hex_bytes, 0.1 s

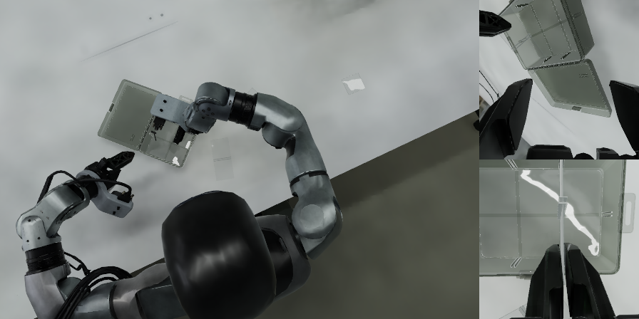R -129 772 183, -35 93 13, 38 1 93, 2. L -258 718 78, 34 80 50, -64 58 -49, 63. Camera 846, 0 99 12, 100 0 0

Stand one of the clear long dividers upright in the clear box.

8357F47E782582C806FFF800800800800800800391
